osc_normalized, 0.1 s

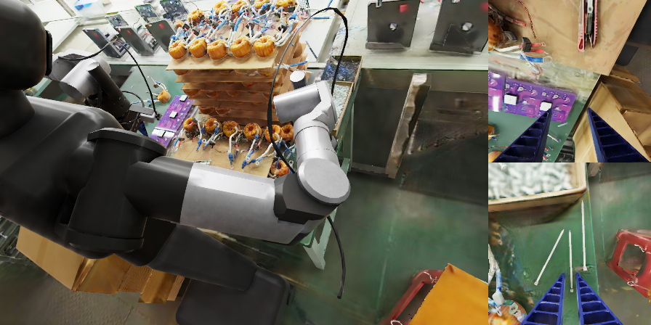R 356 -354 28, 16 -2 -99, -12 -99 0, 17. L 202 204 184, -9 4 -100, -93 -35 7, 51. Camera -40 -526 746, 36 47 -81, 39 -86 -33

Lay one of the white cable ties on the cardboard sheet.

[0.001, -0.005, -0.008, 0.000, 0.000, 0.000, 0.69, 0.000, 0.000, 0.000, 0.000, 0.000, 0.000, 0.00]
